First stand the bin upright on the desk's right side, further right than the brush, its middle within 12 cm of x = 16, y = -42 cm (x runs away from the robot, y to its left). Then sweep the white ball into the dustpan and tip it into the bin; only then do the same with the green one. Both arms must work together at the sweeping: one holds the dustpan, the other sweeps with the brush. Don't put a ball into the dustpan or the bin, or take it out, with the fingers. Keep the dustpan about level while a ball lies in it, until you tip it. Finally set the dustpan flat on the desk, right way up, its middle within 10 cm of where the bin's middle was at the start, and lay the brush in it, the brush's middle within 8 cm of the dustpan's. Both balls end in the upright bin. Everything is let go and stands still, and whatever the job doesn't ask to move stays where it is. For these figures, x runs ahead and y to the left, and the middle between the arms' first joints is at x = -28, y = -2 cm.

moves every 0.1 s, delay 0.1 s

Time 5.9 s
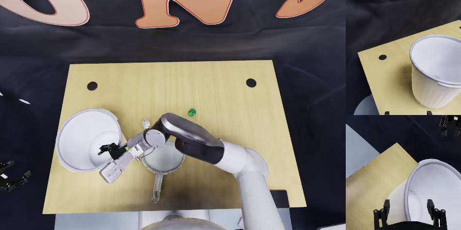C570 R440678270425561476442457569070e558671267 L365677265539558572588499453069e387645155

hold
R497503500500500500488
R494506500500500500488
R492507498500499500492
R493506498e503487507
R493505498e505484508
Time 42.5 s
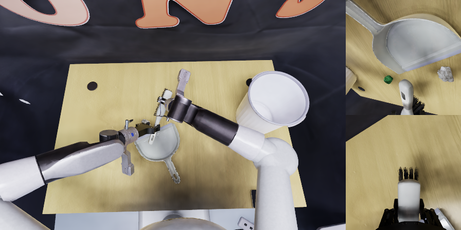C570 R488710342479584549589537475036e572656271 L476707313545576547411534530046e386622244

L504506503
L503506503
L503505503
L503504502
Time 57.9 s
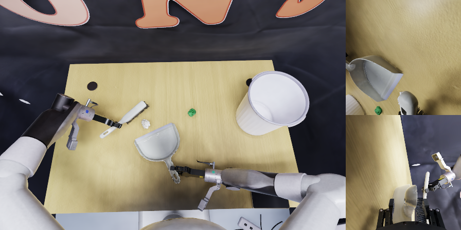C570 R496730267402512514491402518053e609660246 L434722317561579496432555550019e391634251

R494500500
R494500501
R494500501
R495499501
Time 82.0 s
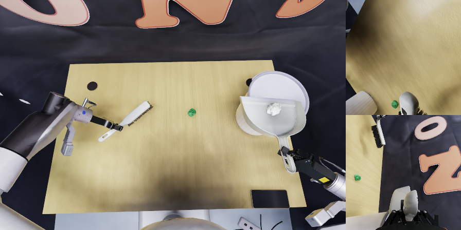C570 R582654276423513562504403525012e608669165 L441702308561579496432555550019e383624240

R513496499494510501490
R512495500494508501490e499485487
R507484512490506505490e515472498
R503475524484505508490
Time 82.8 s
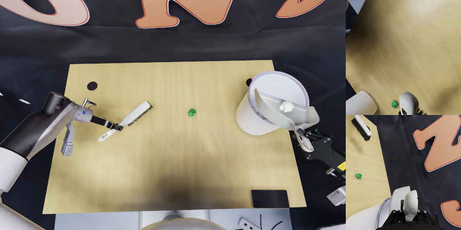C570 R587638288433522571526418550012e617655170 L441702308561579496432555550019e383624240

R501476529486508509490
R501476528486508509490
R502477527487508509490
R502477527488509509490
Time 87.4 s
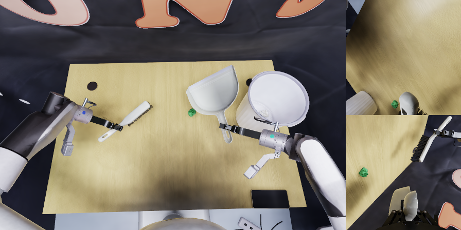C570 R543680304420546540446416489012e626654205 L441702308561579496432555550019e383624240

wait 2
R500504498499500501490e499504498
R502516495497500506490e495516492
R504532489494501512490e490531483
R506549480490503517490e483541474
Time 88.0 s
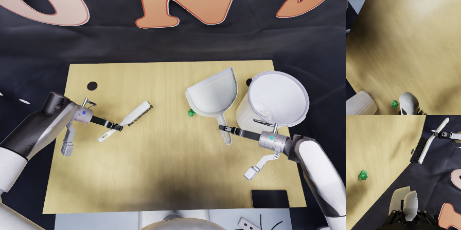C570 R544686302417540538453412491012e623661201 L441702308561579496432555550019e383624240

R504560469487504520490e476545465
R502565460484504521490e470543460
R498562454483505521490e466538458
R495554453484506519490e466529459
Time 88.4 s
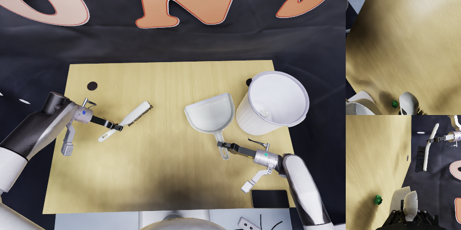C570 R544710287409522536480403510012e614676188 L441702308561579496432555550019e383624240

R494542458487505516490e471519466
R495526473491503510490e481510479
R498511489495502504490e492503491
R500502497
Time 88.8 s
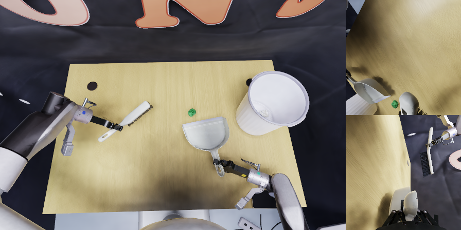C570 R542721275408513538495403523012e605683178 L441702308561579496432555550019e383624240

hold
hold
hold
R500503502
R499506504
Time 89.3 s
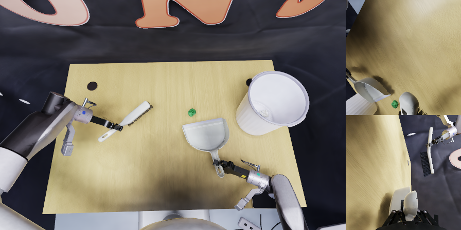C570 R542721275408513538495403524012e606682179 L441702308561579496432555550019e383624240

R499507506e511494511
R499506505e516489513
R500507502
R500507503
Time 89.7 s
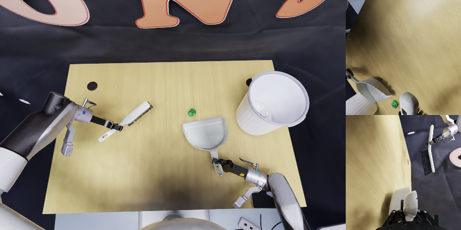C570 R542724277408513538496403524012e609680182 L441702308561579496432555550019e383624240

R500505504e512491512
R500503503e516486513
R500505500
R500505501
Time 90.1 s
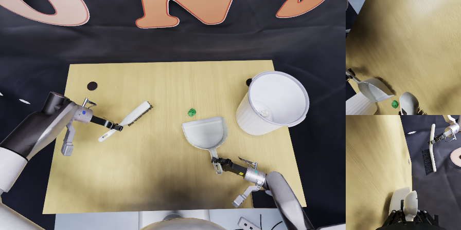C570 R541725278408513538496403524012e612678185 L441702308561579496432555550019e383624240

R501505502e508494509
R500505502e509492511
R501506501
R501505502
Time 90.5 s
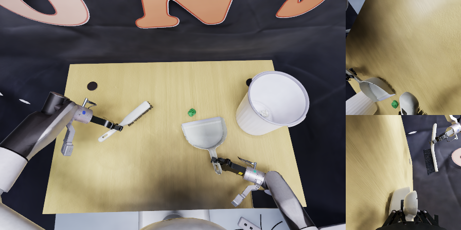C570 R541727279408513538496403524012e614676188 L441702308561579496432555550019e383624240

R501505502
R499505502e505496508
R499505502e506495509
R501504501
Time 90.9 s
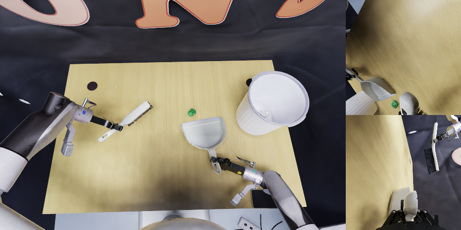C570 R541728279408513538496403524012e614676190 L441702308561579496432555550019e383624240

R501503500
R502503500
R502503500
R501502500
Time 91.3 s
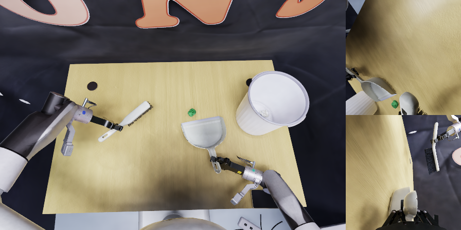C570 R541729280408513538496403523012e615676191 L441702308561579496432555550019e383624240

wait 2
L503502505500501501490e504500505
L512507518501501503490e513503518
L528514533503501505490e525508533
L546520543504502505490e538515543
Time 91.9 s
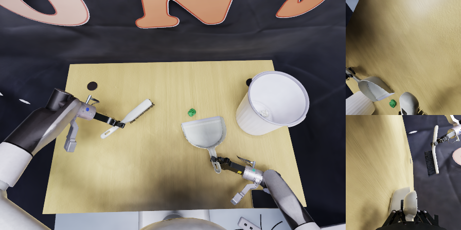C570 R541729280408513538496403523012e615676191 L444704314558581497431551551019e388626246

L564526544503503503490e550523548
L578530538502503501490e558530545
L586532527501502499490e560534536
L583530515500501497490e557533526
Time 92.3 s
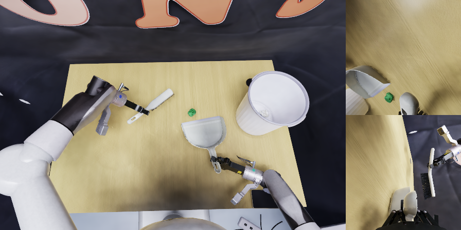C570 R541729280408513538496403524012e615676191 L474715333555584500430546555019e409635263

L569525505499501496490e547527516
L544516500498500497490e530518508
L518507499e513508503
L503502500
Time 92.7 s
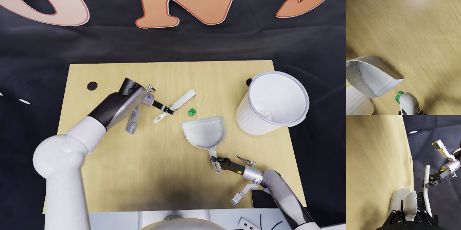C570 R541729280408513538496403524012e615676191 L493722334558581499433549555019e423643269

hold
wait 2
L501507500
L503512499
L504516498
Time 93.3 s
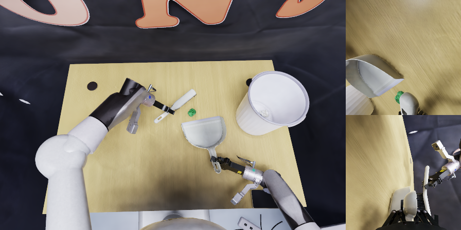C570 R541729280408513538496403524012e615676191 L494723335558581499432549555019e424644269

L503512499
L504512497
L505513497
L506515496
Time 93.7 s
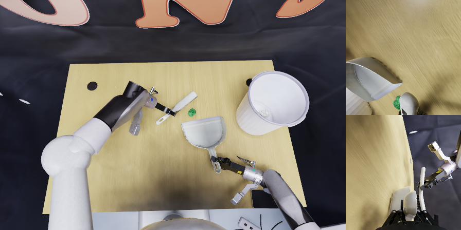C570 R541729280408513538496403524012e615676191 L496728334558581499432549555019e426647269

L505513496
L507508493e501498500
L509504490e497496500
L509501489
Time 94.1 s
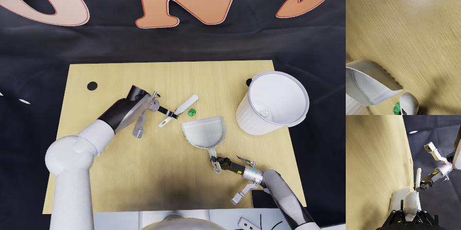C570 R541729280408513538496403524012e615676191 L499732331558581499432549554019e427648269

L508501490
L510499490
L510498489
L511498488
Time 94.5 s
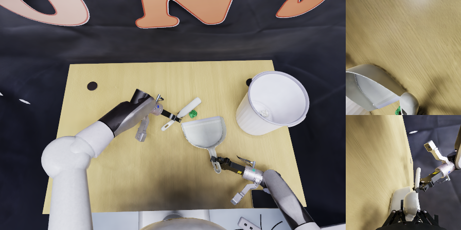C570 R541729280408513538496403524012e615676191 L502732328558582499432549555019e425648269

L510498489
L511499488
L511499488
L511498488
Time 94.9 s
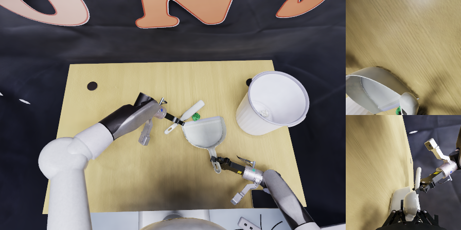C570 R541729280408513538496403524012e615676191 L506732324558582499432549555019e423648268

L509498489
L510499489
L510500488e499496501
L511500488e500496501
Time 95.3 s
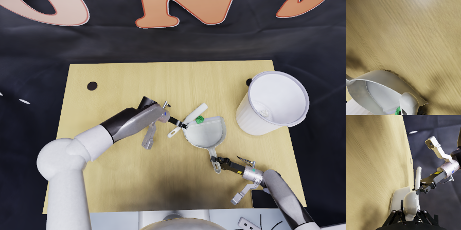C570 R541729280408513538496403524012e615676191 L511731319559581499432550554019e422648268

L508500489
L510500488
L510500489
L510500489
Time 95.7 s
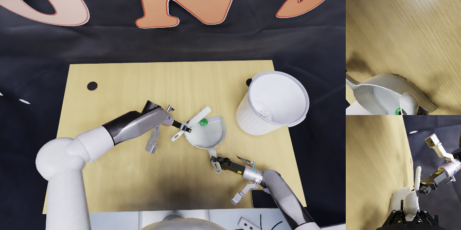C570 R541729280408513538496403524012e615676191 L514732315558582499432549555019e422648268

L511499488
L511499488
L511499488
L511500488
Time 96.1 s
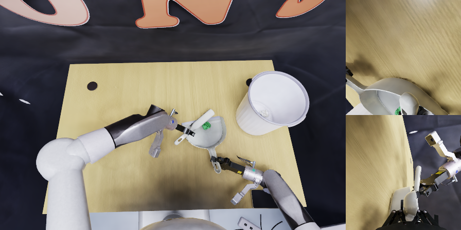C570 R541729280408513538496403524012e615676191 L517732311558582499432549555019e422648268

L511500487
L509494490
L506488493
L495473506
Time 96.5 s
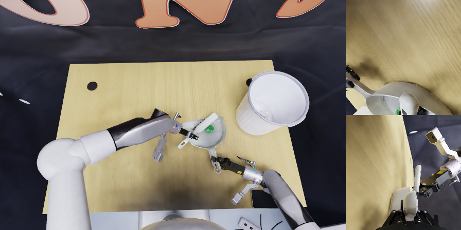C570 R541729280408513538496403524012e615676191 L521731307558582499432549554019e422648268

L485461516
L477455526
L473457528
L470461530
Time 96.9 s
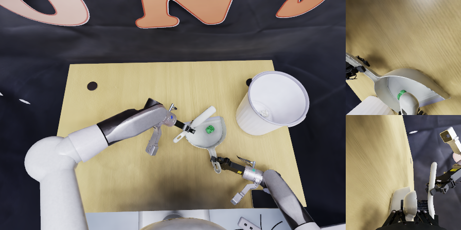C570 R541729280408513538496403524012e615676191 L514716313558581497433550555019e418641268

L471464529
L478472523
L485479517e500478500
L493489508e502483501
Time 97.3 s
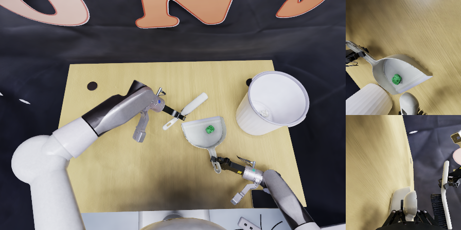C570 R541729280408513538496403524012e615676191 L504704322558581498433550554019e415634267

L496496505
hold
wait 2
L493500502e496499498
L473501506501498500490e485498493
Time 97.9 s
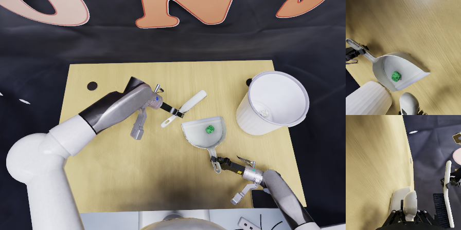C570 R541729280408513538496403524012e615676191 L502702324558581498433550555019e413630266

L445503511500494500490e469497485
L421505509499492499490e457497476
L404506502499491498490e450497467
L394507491498490498490e446498458
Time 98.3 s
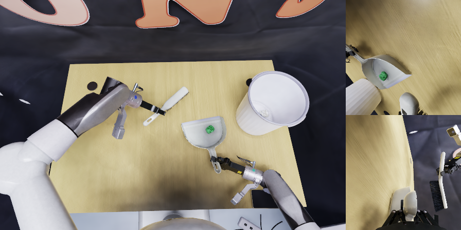C570 R541729280408513538496403524012e615676191 L473704326560580503429551549019e400630257

L392507478496489497490e448499450
L398508464494489495490e453501445
L408508455494489495490e459502442
L423507450494490494490e467503443
